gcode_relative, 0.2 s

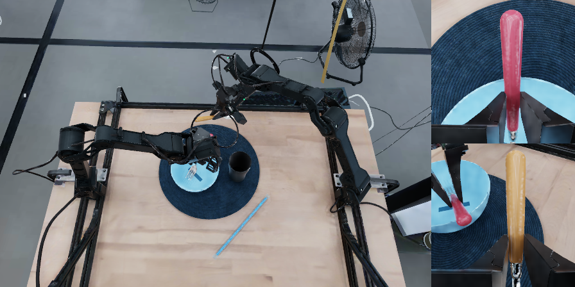R 251 29 137, -40 71 -57, 87 49 0, 12. L 129 70 91, 45 -27 -85, -52 -86 0, 13. Camera -286 26 1034, 43 0 -90, 2 -100 1

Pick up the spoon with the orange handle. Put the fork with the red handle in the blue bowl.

T1 G91 G1 X0.0 Y0.0 Z0.0 A0.0 B0.0 C0.0 S0.0
T2 G91 G1 X-1.5 Y0.7 Z-8.2 A0.3 B0.5 C-0.1 S0.0
